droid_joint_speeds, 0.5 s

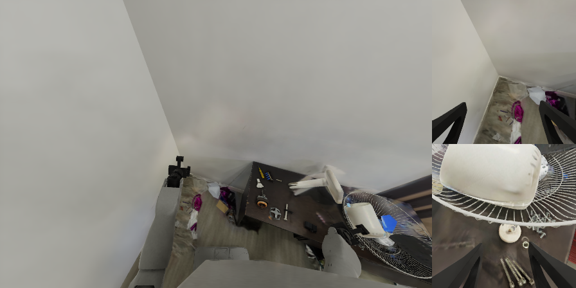R joints 12 -4 -43 73 -30 -10 -28, 249 -734 63, 18 -79 -59, -97 -23 0, 56. L joints -6 8 1 -97 -1 39 0, 591 300 219, 78 10 -62, 0 -99 -16, 89. Torso joints -30. Base. Camera 158 59 958, 66 0 -75, 1 -100 0

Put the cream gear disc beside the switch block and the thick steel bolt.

[-0.04, -0.05, -0.01, -0.12, 0.00, 0.04, 0.02, 0.37, 0.00, 0.00, 0.00, 0.00, 0.00, 0.00, 0.00, 0.01, 0.000, 0.000, 0.000, 0.000]
